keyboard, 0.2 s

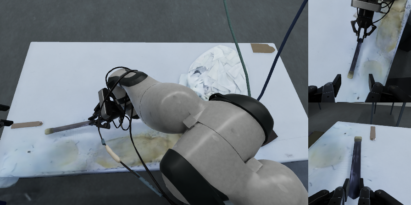R -224 824 326, -81 56 -19, -25 -2 97, 23. L -414 575 238, 42 88 22, 47 -1 -88, 55. Camera 877, 6 89 46, 100 -7 0

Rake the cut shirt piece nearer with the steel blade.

R> d41 r33 s13 i3 e4 l4 x22 L> x1
